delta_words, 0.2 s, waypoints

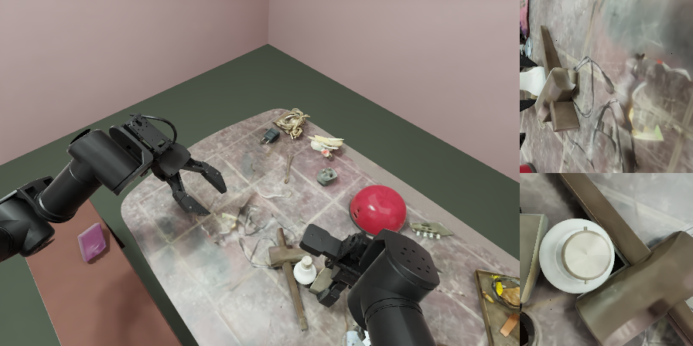R 171 738 232, -16 98 7, 44 1 90, 69. L -108 608 388, 69 62 -37, 46 2 89, 71. Camera 758, 0 78 62, 100 0 0

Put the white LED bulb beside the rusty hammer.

R right 0 open 22 L right 0 tipaway 0 open 1
